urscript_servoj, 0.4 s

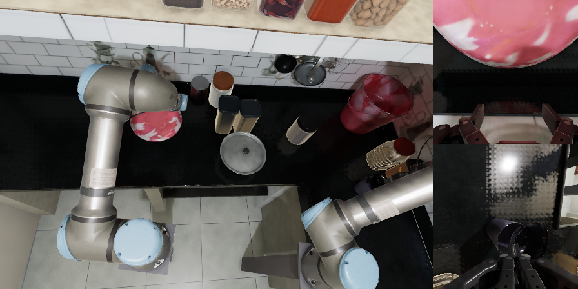R joints 28 -41 82 -105 -81 -255, 433 -746 162, -10 46 -88, -18 86 47, 3. L joints 92 -27 83 -176 -87 -187, 806 486 99, 46 8 -88, -17 98 0, 88. Camera -36 190 1173, 45 -7 -89, 11 -98 13
servoj([0.4958, -0.7148, 1.4323, -1.8365, -1.4196, -4.4552]) # right
rq_move(246) # right
servoj([1.6001, -0.4679, 1.4519, -3.0641, -1.5176, -3.2698]) # left
rq_move(0) # left

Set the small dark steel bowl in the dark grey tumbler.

servoj([0.4966, -0.7064, 1.4290, -1.8400, -1.4196, -4.4545]) # right
rq_move(255) # right
servoj([1.5983, -0.4678, 1.4517, -3.0604, -1.5114, -3.2711]) # left
